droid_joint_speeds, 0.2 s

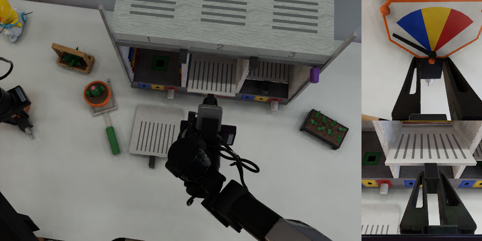R joints 57 121 -80 -10 -50 24, 376 18 147, 94 4 -33, 5 -100 2, 14. L joints 24 124 -93 64 -2 -19, 306 464 23, -7 -6 -100, 69 -72 0, 26. Camera 147 42 855, 25 4 -97, 16 -99 0

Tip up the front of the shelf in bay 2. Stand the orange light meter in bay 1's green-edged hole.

[0.55, -0.29, 1.08, -1.01, -0.61, 0.01, 1.00, 0.00, 0.00, 0.00, 0.00, 0.00, 0.00, 0.99]
